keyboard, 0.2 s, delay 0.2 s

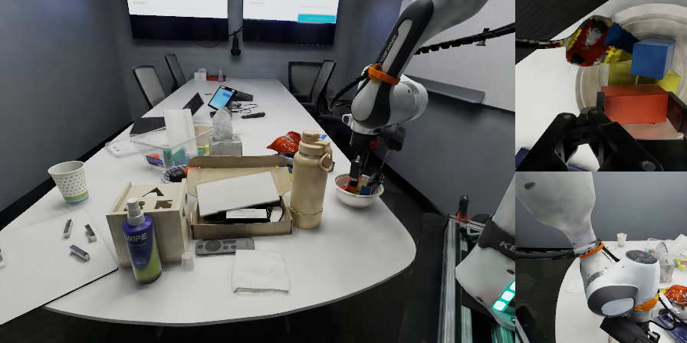R 325 380 724, 4 100 6, -52 7 -85, 59. Camera 447, 1 44 90, 100 -2 0

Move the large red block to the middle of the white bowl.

> z11
